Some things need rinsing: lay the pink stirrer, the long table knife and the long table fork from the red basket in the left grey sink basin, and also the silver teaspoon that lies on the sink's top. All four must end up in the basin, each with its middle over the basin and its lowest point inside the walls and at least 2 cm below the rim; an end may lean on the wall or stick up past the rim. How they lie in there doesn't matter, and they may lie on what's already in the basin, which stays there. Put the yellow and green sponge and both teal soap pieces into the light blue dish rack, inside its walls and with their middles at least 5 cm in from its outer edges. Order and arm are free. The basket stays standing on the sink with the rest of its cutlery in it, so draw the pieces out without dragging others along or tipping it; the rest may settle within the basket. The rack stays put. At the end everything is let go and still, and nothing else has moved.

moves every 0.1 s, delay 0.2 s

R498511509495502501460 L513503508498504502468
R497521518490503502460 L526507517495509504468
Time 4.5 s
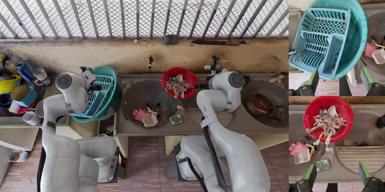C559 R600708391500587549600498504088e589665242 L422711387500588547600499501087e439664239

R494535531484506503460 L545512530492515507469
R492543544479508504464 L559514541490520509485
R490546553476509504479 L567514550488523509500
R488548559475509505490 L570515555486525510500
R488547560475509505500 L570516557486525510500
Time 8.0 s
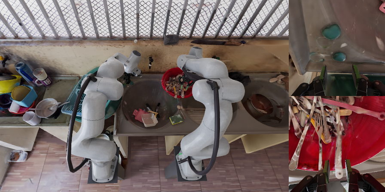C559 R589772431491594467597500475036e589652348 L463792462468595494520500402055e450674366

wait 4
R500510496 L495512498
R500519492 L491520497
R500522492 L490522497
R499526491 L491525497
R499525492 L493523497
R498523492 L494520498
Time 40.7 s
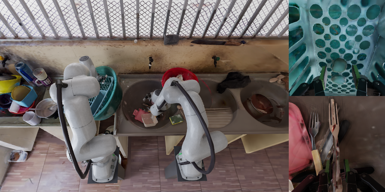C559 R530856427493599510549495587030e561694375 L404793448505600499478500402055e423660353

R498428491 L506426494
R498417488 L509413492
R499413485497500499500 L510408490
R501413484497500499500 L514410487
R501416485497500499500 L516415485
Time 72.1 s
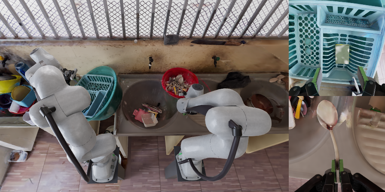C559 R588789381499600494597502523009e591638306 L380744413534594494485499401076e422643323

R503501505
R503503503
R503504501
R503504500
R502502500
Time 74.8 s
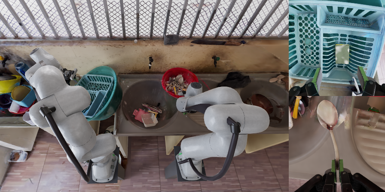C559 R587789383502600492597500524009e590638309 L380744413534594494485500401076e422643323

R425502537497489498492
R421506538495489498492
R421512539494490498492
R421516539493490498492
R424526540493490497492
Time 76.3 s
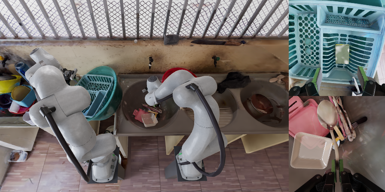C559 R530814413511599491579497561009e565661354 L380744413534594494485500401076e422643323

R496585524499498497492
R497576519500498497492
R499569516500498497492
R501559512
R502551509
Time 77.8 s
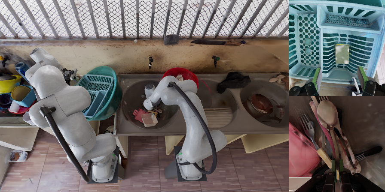C559 R530853423514599491577495564009e555693372 L380744413534594494485500401076e422643323

R500498502
R501496501
R501496499
R501497498
R501497498
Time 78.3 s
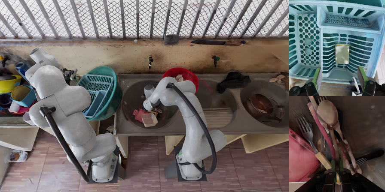C559 R529855423514599491577495564009e554695373 L380744413534594494485500401076e422643323

R501497498
R500497498
R500497498
R501497497
R501497497
R501498496499501501532
R501498496499501501532
R500499497499501501532
R498499497500500501522
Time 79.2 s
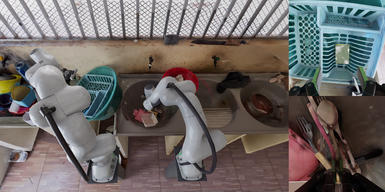C559 R530854424514599491577494564014e555695373 L380744413534594494485500401076e422643323

R496484496500500501510
R495470494
R494448491
R495432489
R496421485
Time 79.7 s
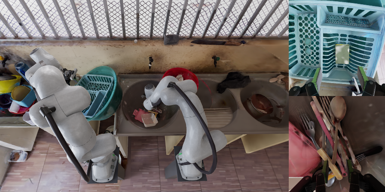C559 R529851423513599491577495564040e556691371 L380744413534594494485500401076e422643323

R498417483
R498418481
R498421481
R497425481498502499500
R496428482
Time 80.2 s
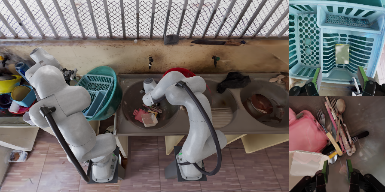C559 R526823420513599493576494565040e560671361 L380744413534594494485500401076e422643323

R495435485
R495441486
R495453489
R496464491
R496479495497501502500
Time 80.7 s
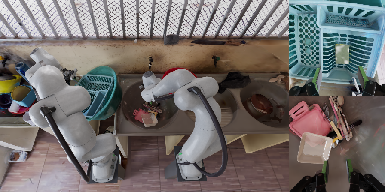C559 R526798415515599493577493564040e565655347 L380744413534594494485500401076e422643323

R496490497497500502500
R496497499497500502500
R495499500497500502500
R494499500497499502500
R493499501497499502500
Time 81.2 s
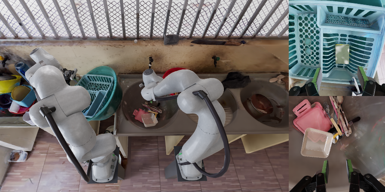C559 R526791413515599493577493563040e568651342 L380744413534594494485500401076e422643323

R494498502
R496498504
R497498505
R498500504
R498502503
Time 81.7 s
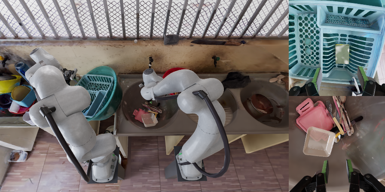C559 R525791412514599491577495564040e568651342 L380744413534594494485500401076e422643323

R499503501
R499504501
R499503501
R499503501
hold
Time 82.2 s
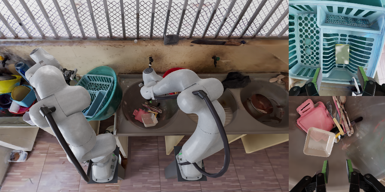C559 R525791413514599491577496564040e568651342 L380744413534594494485500401076e422643323

hold
hold
hold
hold
hold
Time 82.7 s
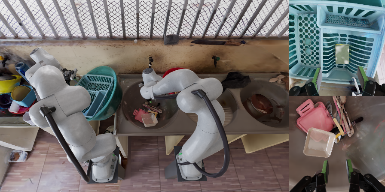C559 R525791413514599490577496564040e567652343 L380744413534594494485500401076e422643323

hold
hold
hold
hold
hold
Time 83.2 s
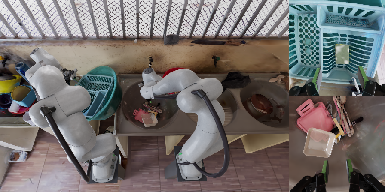C559 R525791413514599490577496564040e567652343 L380744413534594494485500401076e422643323

hold
hold
hold
hold
hold
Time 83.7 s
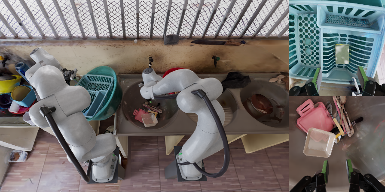C559 R525791413514599490577496564040e567652343 L380744413534594494485500401076e422643323

done
